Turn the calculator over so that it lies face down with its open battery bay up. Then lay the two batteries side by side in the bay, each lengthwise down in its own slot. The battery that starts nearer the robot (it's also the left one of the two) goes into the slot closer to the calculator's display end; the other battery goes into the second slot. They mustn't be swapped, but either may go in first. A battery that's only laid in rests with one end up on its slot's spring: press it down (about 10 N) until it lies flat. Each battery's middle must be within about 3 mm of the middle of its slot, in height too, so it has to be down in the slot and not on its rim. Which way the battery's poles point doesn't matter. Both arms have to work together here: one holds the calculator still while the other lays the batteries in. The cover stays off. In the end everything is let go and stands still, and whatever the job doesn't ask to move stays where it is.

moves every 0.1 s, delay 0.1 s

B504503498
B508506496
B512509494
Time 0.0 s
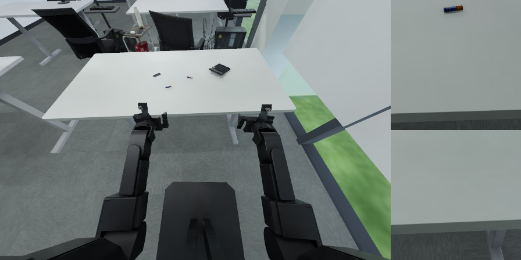C560 R563607335501536593600501499100e571605215 L447607339502535594600499499099e435605219

B515511494
B517512493
B517512492
B517512492
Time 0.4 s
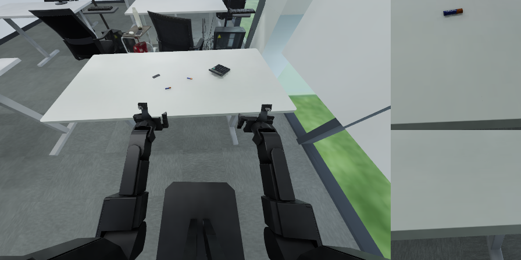C560 R568609334500536593600501499100e577607213 L452609337501535594600499499099e441607216

B517512492
B517512493
B517512493
B517512493
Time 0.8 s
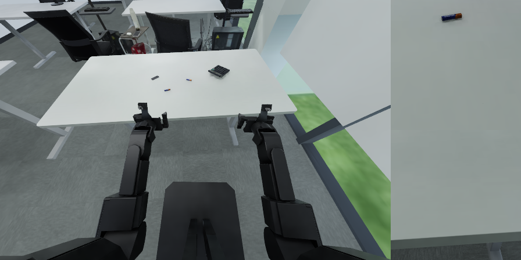C560 R564609336501536593600501499100e572607215 L447609340502535594600499499099e435607219

B517512492
B517512492
B517513492
B517513492
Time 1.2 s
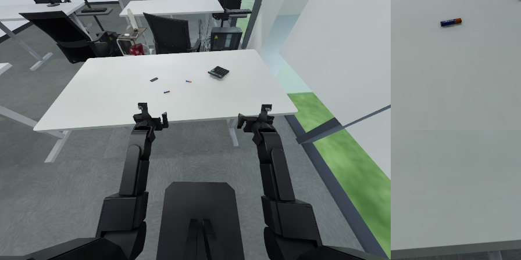C560 R564606333501536593600501498100e572604212 L448606337502535594600499498099e436604217

B517513493
B517512493
B517512493
B517512492
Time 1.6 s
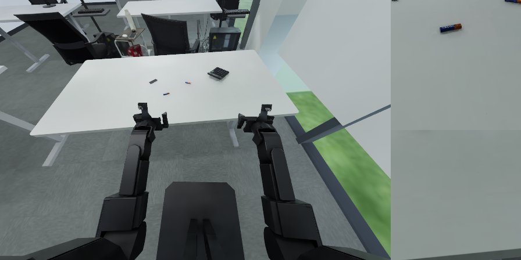C560 R565606337500536593600501499100e573604216 L448606340501535594600499499099e437604219

B517512492
B517512492
B517512493
B517512493
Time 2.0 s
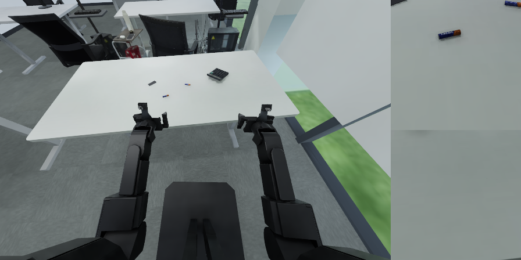C560 R564608337500536593600501500100e574606216 L448608339500535594600499500099e438606218

B517512493
B517512493
B517513492
B517513492
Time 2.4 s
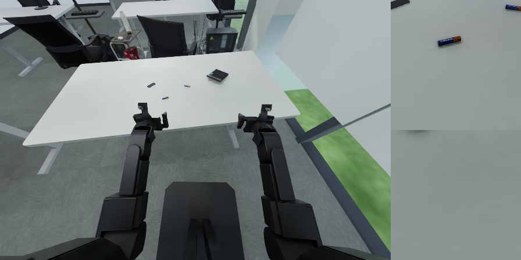C560 R564608337500536593600501499100e573606216 L447608340501535594600499499099e436606219

B517513492
B517512493
B517512493
B517512493
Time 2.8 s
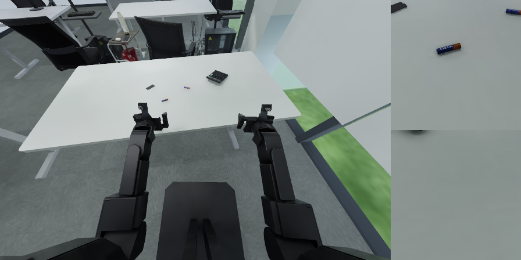C560 R563608336501536593600501499100e571605215 L446608339502535594600499499099e435606219

B517512492
B517512492
B517512492
B517512493
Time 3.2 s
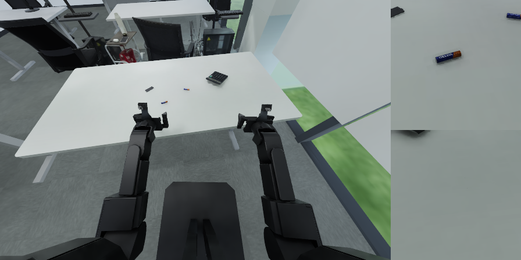C560 R566610336500536593600501499100e575608215 L450610339501535594600499499099e438608218

B517513493
B517513493
B517513492
B517512492
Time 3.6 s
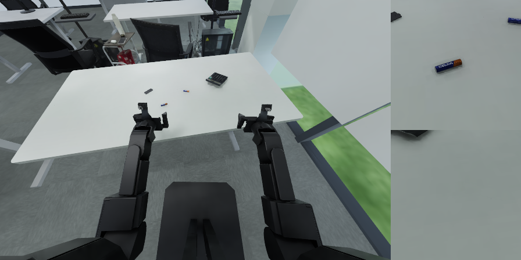C560 R561608337501536593600501499100e569606216 L444608341502535594600499499099e432607220

B517512492
B516512493
B516512493
B516512493
